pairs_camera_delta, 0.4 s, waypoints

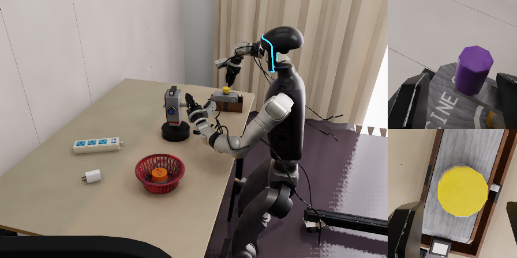R 168 -225 1582, -25 84 47, -8 -51 86, 53. L -23 -125 1344, -37 -76 53, 14 53 84, 44. Camera 756, 0 -86 -51

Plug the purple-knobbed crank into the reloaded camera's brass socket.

R: position x=+1 y=+0 z=+0 rotation rx=+0.2 ry=-0.1 rz=-0.6 grip=+1 | L: position x=+2 y=-3 z=+2 rotation rx=+0.3 ry=+0.1 rz=+0.2 grip=+1
